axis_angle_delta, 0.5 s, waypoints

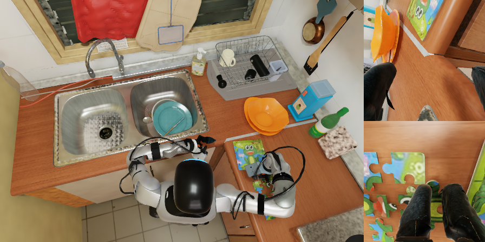R 139 -328 45, -15 3 -99, 96 25 -14, 12. L 256 -99 68, 22 -87 -45, -47 30 -83, 70. Camera -118 26 1010, 47 2 -88, 7 -100 2

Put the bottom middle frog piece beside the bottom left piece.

right position: -8.5 -4.5 0.4; rotation: 0.28 0.94 0.19 11.3; gripper: 0.5
left position: 0.0 0.0 0.0; gripper: 7.0
